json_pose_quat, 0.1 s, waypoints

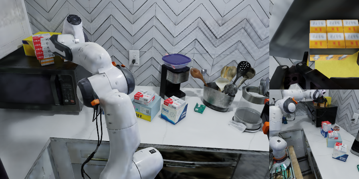R 743 376 379, 62 34 -70, -46 89 2, 83. Camera -502 21 835, 86 -5 -51, -5 -100 1
{"arm": {"position": [0.743, 0.376, 0.379], "rotation": [0.372, -0.215, 0.898, 0.100], "gripper": 0.083}}

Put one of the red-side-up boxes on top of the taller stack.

{"arm": {"position": [0.730, 0.365, 0.399], "rotation": [0.365, -0.219, 0.899, 0.099], "gripper": 0.084}}
